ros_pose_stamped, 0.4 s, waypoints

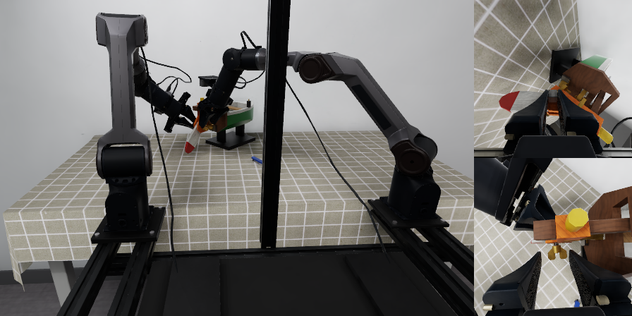R 394 143 121, 26 40 -88, 76 -64 -6, 46. L 430 191 102, 30 -69 -66, 56 -43 70, 15. Camera -560 126 375, 92 -8 -37, -8 -100 0
right_pose: {position: {x: 0.3940, y: 0.1425, z: 0.1210}, orientation: {x: -0.882, y: -0.403, z: -0.208, w: 0.130}}
right_gripper: {position: 0.0465}
left_pose: {position: {x: 0.4301, y: 0.1906, z: 0.1017}, orientation: {x: 0.847, y: 0.339, z: 0.013, w: 0.410}}
left_gripper: {position: 0.0148}

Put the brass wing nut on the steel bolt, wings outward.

right_pose: {position: {x: 0.3860, y: 0.1310, z: 0.1305}, orientation: {x: -0.876, y: -0.418, z: -0.208, w: 0.124}}
right_gripper: {position: 0.0462}
left_pose: {position: {x: 0.4300, y: 0.1904, z: 0.1017}, orientation: {x: 0.846, y: 0.338, z: 0.017, w: 0.412}}
left_gripper: {position: 0.0000}
